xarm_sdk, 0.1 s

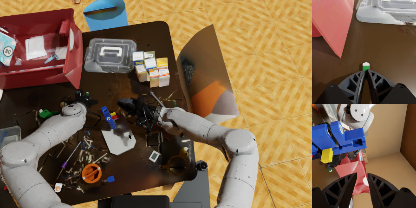R 492 130 185, 32 95 0, 22 -7 97, 19. L 597 342 11, 71 4 -70, 7 -100 0, 11. Camera 69 -40 1194, 38 2 -92, 1 -100 -1
right.set_servo_cartesian([492.0, 129.7, 185.2, 90.0, -13.4, 161.3])
right.set_gripper_position(181)
left.set_servo_cartesian([597.0, 341.8, 11.1, 179.7, -45.2, 3.9])
left.set_gripper_position(106)

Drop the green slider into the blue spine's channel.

right.set_servo_cartesian([492.1, 129.8, 185.5, 90.1, -13.3, 161.3])
right.set_gripper_position(176)
left.set_servo_cartesian([596.0, 340.3, 14.4, 180.0, -45.0, 3.5])
left.set_gripper_position(0)
